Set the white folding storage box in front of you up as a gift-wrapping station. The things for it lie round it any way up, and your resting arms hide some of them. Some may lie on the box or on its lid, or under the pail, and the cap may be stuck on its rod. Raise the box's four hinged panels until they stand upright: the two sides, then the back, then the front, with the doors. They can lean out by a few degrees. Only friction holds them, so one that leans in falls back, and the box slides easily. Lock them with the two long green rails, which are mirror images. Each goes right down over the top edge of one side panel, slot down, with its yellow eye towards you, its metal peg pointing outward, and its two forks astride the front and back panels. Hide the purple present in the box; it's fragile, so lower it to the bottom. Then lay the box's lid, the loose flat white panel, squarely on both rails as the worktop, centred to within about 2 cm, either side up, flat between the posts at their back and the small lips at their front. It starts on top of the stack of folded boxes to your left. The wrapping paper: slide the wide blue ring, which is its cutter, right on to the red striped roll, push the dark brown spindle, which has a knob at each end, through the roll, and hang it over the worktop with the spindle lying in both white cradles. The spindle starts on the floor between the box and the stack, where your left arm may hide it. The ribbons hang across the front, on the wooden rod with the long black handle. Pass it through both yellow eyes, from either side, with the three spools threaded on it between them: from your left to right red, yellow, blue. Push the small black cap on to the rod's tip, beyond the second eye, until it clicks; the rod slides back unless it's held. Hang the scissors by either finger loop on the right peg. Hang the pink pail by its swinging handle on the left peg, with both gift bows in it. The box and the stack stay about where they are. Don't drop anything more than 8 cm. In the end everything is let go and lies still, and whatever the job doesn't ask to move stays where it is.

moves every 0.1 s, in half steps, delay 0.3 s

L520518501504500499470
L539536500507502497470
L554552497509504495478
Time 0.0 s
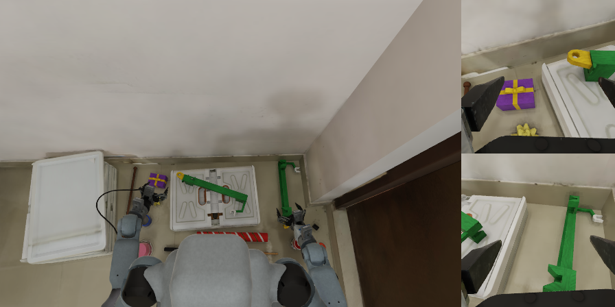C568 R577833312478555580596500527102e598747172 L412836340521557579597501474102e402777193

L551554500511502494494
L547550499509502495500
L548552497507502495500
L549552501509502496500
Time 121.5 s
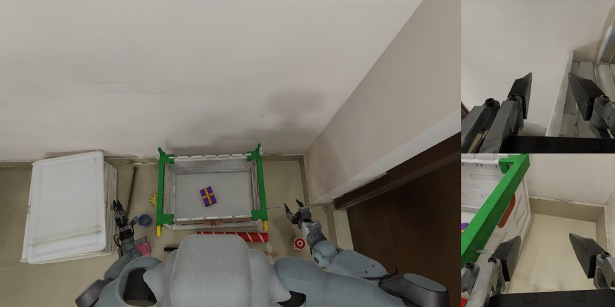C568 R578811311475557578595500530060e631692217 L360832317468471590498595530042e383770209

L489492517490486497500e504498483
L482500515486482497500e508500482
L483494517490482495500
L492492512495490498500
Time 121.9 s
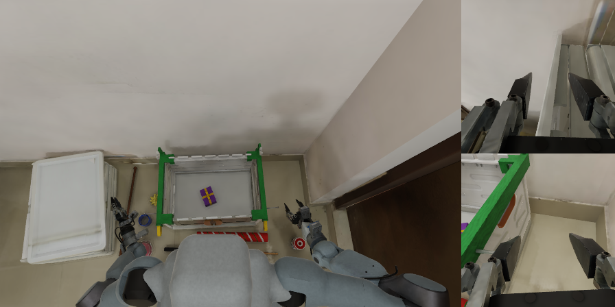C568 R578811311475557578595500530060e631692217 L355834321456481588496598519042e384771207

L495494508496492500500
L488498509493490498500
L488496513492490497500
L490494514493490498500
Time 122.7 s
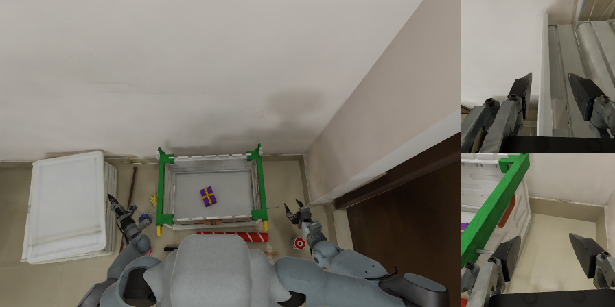C568 R578811311475557578595500530060e631692217 L349836324440496580496600503042e384770205

L499496503
L499496503
L499496503
L501496502
L501496502
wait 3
L480498497502492499500
L466498494502484499500
L466496496502482499500
L480498499500490500500
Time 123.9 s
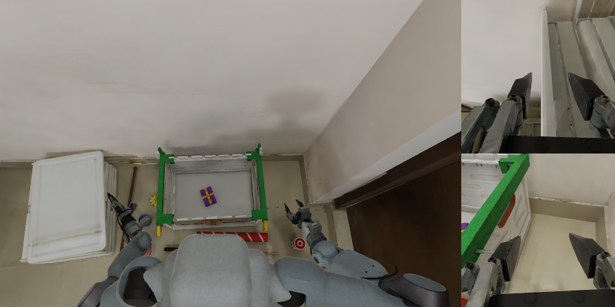C568 R578811311475557578595500530060e631692217 L348835326437498577497600500042e385771206

L482498498500492500500
L481500496500490500500e519516499
L482500498500490500500e522518500
L483500496500490500500
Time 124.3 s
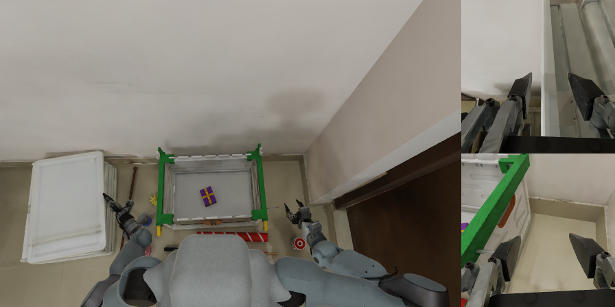C568 R578811311475557578595500530060e631692217 L343835325430497572497600501042e387773207

L481498496501492502500
L484500497502492499500
L484500497500492500500
L491498499500496500460
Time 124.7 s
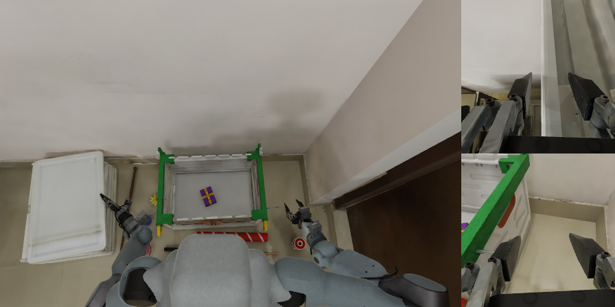C568 R578811311475557578595500530060e631692217 L340835324425497566497600500042e390776207

L496500500500500500460
L500502500500500500470
L499502498500500500486e507506497
L497502499500500500486
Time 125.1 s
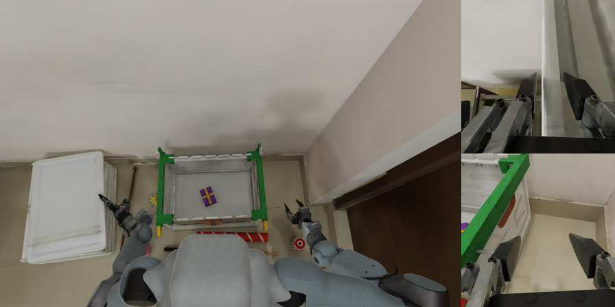C568 R578811311475557578595500530060e631692217 L337834324423497564497600501023e391777208

L497502499500500500486
hold
hold
hold
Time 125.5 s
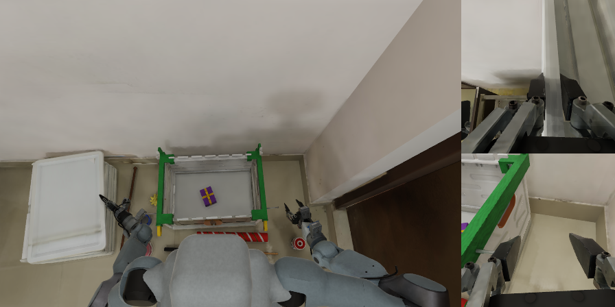C568 R578811311475557578595500530060e631692217 L337834324423497564497600501015e391777207

hold
L502470493
L501438487
L513418461502514499490
L526408439504526500490
L526430428503528501490e465400408
L528450438502524499490e482414425
